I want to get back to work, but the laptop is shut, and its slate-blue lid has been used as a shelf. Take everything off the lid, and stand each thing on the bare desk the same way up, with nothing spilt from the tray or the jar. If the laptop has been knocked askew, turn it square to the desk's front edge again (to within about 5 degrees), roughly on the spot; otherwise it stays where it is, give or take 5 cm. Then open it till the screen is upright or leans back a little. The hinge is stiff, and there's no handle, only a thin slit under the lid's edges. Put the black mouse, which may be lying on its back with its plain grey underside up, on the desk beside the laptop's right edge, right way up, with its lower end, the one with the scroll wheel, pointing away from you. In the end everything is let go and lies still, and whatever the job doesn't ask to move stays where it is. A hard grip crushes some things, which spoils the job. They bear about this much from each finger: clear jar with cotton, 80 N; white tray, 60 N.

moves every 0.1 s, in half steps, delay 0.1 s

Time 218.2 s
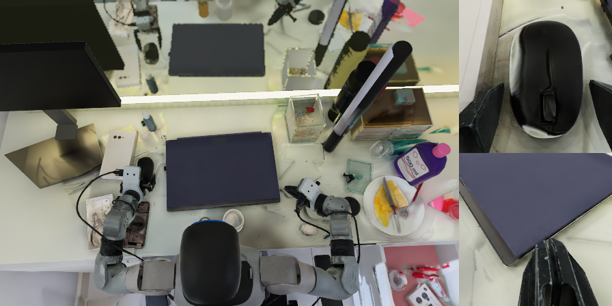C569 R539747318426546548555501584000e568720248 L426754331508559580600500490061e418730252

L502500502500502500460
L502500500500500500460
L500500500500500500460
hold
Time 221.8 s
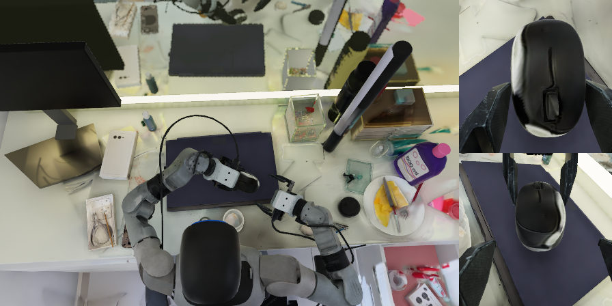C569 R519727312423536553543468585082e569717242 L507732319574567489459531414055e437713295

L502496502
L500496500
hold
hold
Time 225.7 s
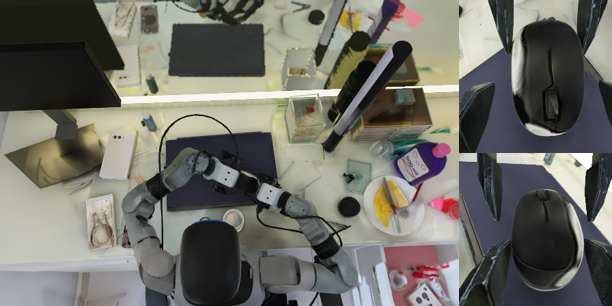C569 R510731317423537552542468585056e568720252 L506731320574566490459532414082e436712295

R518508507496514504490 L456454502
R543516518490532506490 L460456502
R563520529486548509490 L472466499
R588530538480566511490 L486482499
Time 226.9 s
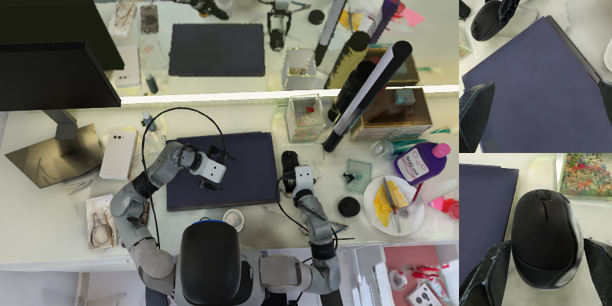C569 R550746334491550586599500511056e561731251 L498723320574566489459533415082e431707294

R518548503494512500490
R506538500
R500530502
R498516500
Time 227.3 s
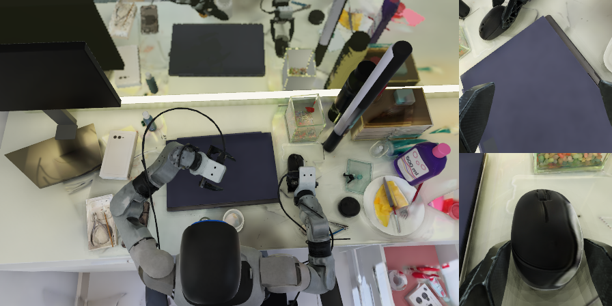C569 R554753335498553585600502501056e559733251 L498723320574566489459532415082e431707294

R498512498 Le498488500
R498512494 Le498490500
R498512494
R498510494
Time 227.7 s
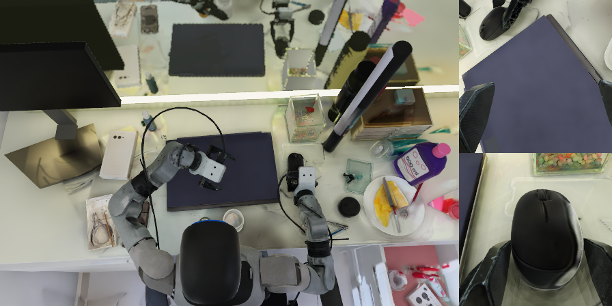C569 R554754335498552586600501501056e558733251 L498723320574566489459533415082e431705294

R498510494
R498510494
R498510494
R498510494
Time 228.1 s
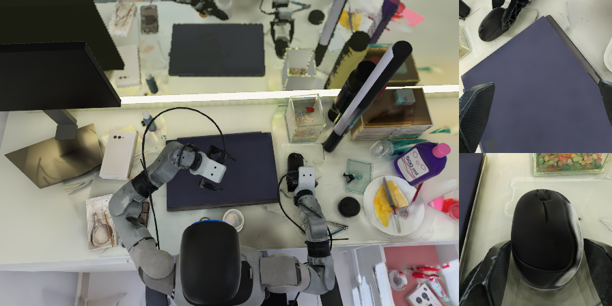C569 R554754335499551586600501501056e558733251 L498723320574566489459532415082e431705294

R498508494
R498508496
R498506496
R500506496496500500515
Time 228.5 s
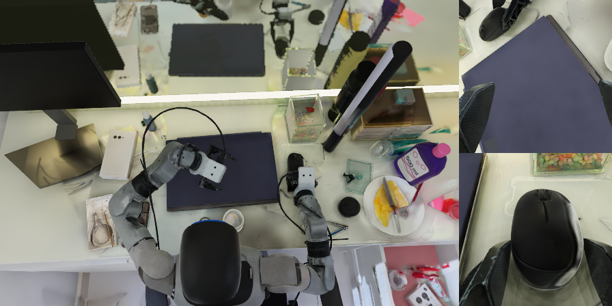C569 R554754335499551586600500501056e558733250 L498723320574566489459532415082e431705294

R500506496496500500515
R500504498498500500513
R502484510508502502500
R502484510508502502500
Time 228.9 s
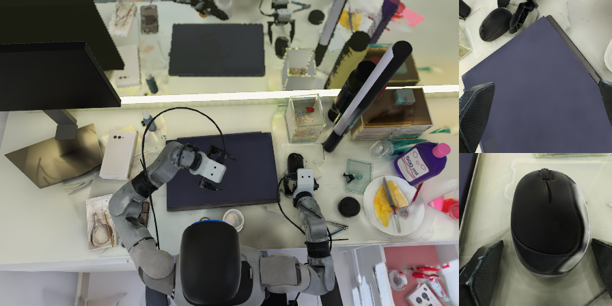C569 R553757333498556583600500502070e558733250 L498723320574566489459532415082e431705294

R502486508506502500500
R502490506
R500484500 L488504499506500500500
R500476494 L478508497512502499500
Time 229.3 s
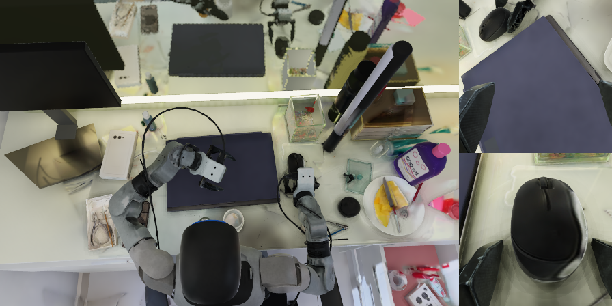C569 R554756334498554584600501501070e558733250 L498723320574566490459533415082e430706293

R497452480502496500500 L447514490528506499500
R497436468 L427518485544510496500
R468426467506476492500 L401524479560514493500
R439428471507458486500 L393522473572520491500
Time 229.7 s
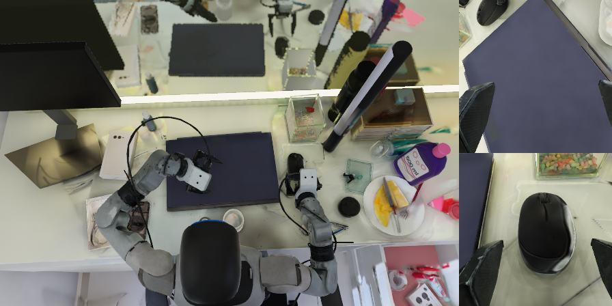C569 R553747331496552585600501504070e560731249 L486728319574567499459545420082e421707284

R414450466507444486500 L385520473578522490500
R402472457506442490500 L385516473582524492500
R403500444502444496460 L387516475580524492500e480512421
R407514440502444498460 L387518473576524494500e495542442
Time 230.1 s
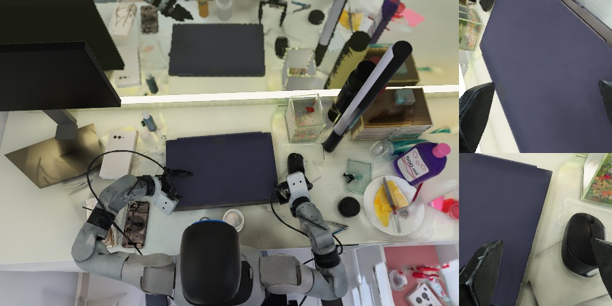C569 R538739325473550582594494534063e564726246 L465735314578559520456574449082e411708265

R417528434498448504460 L415526484558516495500
R421534432496452506464 L437536489540510502500
R429538433494458506476e502478464 L472540493518504503500
R435538437494462506494e503478472 L486540495506502504500
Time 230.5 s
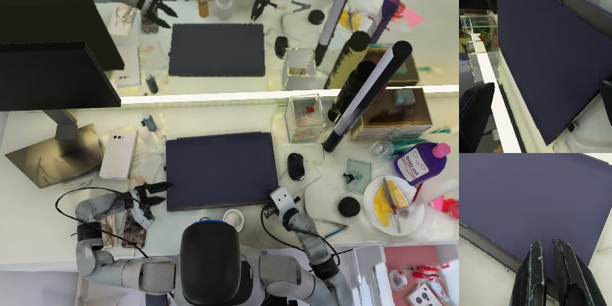C569 R523744313449550570580497560003e564723239 L452740311583547531457588480082e412718259

R452530450496470506500 L494526494
R468524465496480506500 L498514494
R485514481498490502500 L498502496e494488494
R493510488 L500502496e494488494
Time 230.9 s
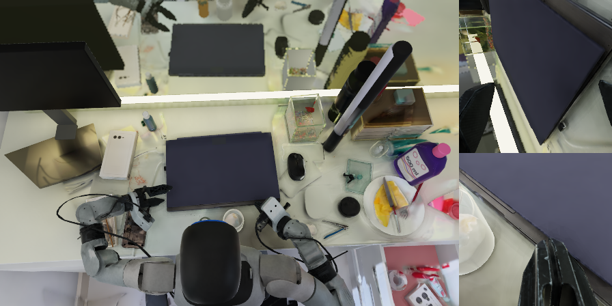C569 R515748306437549560569500572000e565721236 L451743311582548531456588482082e414722260

R498508494 L500506496
R498506494 L502506496
R500506494 L500504496
R500506496
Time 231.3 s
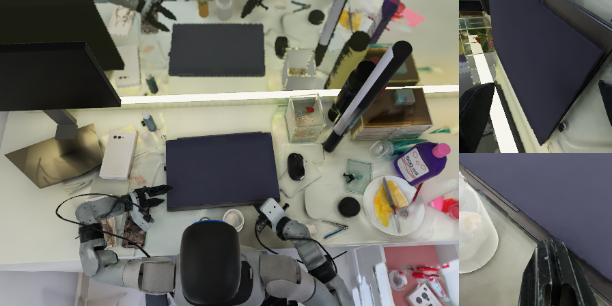C569 R515748305436549560568500573000e564721235 L451744310582548531455588482082e413721259

R500504496
R500504498
hold
hold
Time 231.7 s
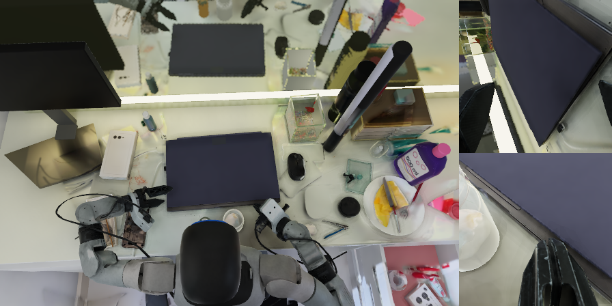C569 R515749305436550559568500573000e564721235 L451744310582548531456588482082e413721259

hold
hold
L508500502
L520500501
L520498501
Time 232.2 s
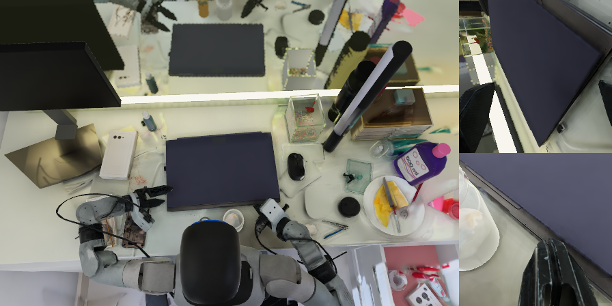C569 R515749305436550559568500573000e564721235 L452744310582548531455587482082e413720259

L516496501
L510496502
L510496502
L510496502
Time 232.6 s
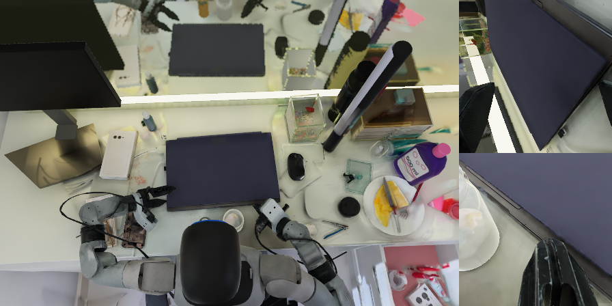C569 R515749305436550559568500573000e564721235 L453745310581550531453586481082e413720258

L510496502
L510490502502500490500
L510486502503500486500
L510480502505500482500
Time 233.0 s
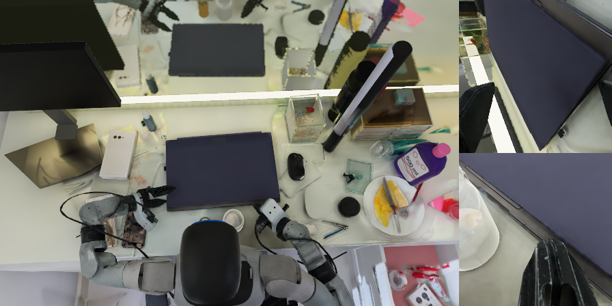C569 R515749305436550559568500573000e564721235 L453745310581550531453586481082e413720258

L510474502507500480500e500500498
L510468502511500477500e500498498
L512464501511502475500
L508464502513502473500
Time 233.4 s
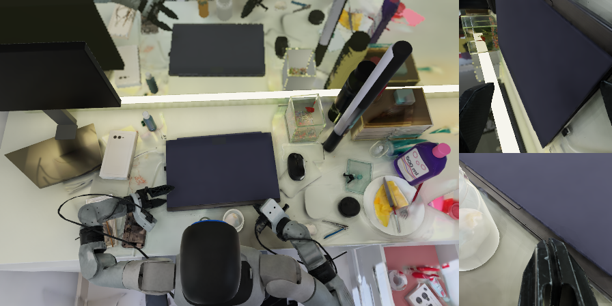C569 R515749305436550559568500573000e564721235 L453743310584544533460590482083e413720257

L508456502514502467500
L508444502515504473500
L510434504513504479500e488468501
L510426508511502483500e482452499
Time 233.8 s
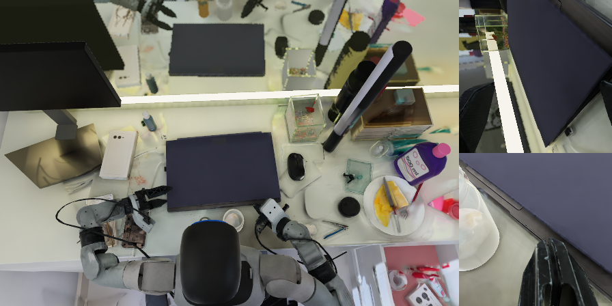C569 R515749305436550559568500573000e564721235 L452741310587536534467593484083e413721257

L514432509507502486500
L516446509507500486500
L516456507509500484500
L516462507509502484500
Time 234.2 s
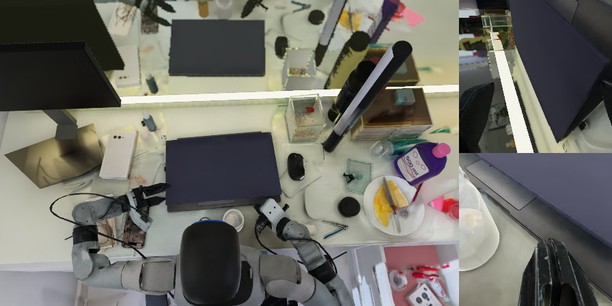C569 R515749305436550559568500573000e564721235 L452736310587537534466593484083e411714257

L514462507509502484500
L500500500500500500500
hold
hold
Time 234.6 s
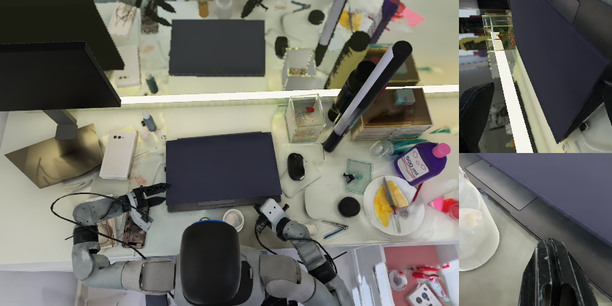C569 R515749305436550559568500573000e564721235 L453736310587536534467593484083e411714257

hold
hold
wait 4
L500500502498500504500
L500502502498500508500
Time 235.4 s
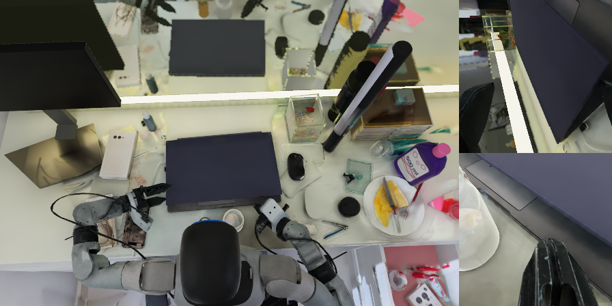C569 R515749305436550559568500573000e564721235 L453736310587537534467593484083e410714257

L504506502495500516500
L508512502493500522500
L518514507493498516500
Re510486506 L527514511494498506500
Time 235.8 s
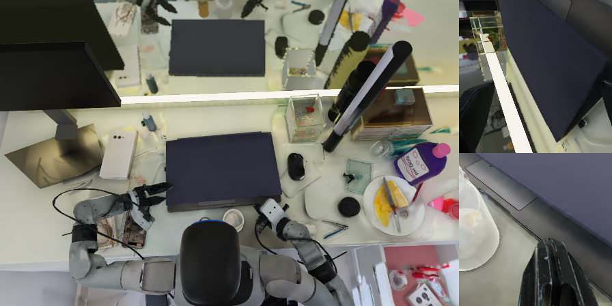C569 R515749305436550559568500573000e565721235 L453736310583546532457589483083e410711257

Re512484507 L523492515498494498500
L515468515500492494500
R498502508 L511442518504488490500
R499506516 L513422523505486484500
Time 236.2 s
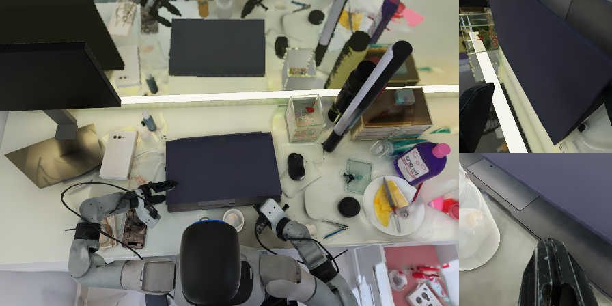C569 R515749305436550559568500573000e566719236 L456736312580550533454586479083e410709257

R499512530 L513414527509486482500
R500518536 L513406531511486479500
R503528526 L512402537515484475500
R506536510 L510400542517482473500
